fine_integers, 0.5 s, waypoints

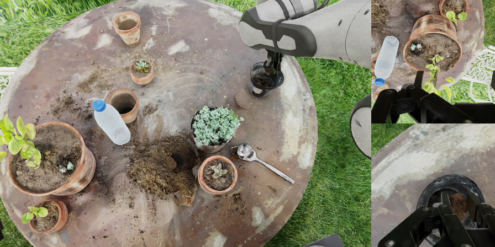R 610 -437 127, -28 -21 -94, -63 78 1, 31. L 344 366 389, 48 -1 -88, -2 100 -2, 89. Camera 220 34 841, 39 -14 -91, -34 -94 0
60977,-43707,12701,9312,-26337,1574,3069,34400,36558,38878,-321,26431,-154,8880

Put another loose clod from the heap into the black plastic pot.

61129,-43713,6078,9413,-26420,1657,455,34401,36558,38879,-321,26430,-155,8880
